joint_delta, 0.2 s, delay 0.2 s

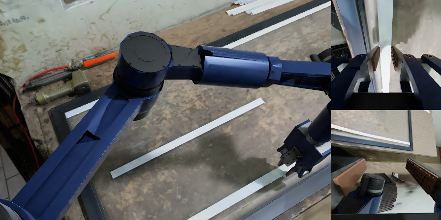R joints -82 78 148 -105 149 -37, 237 -501 324, 55 7 -83, 51 -81 28, 75. L joints -5 100 -56 83 -74 -21, 293 -46 48, 0 0 -100, 86 51 0, 24. Camera 9 241 754, 54 7 -84, 7 -100 -4

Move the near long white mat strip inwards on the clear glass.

R475494495521478515500 L497423504476488581496
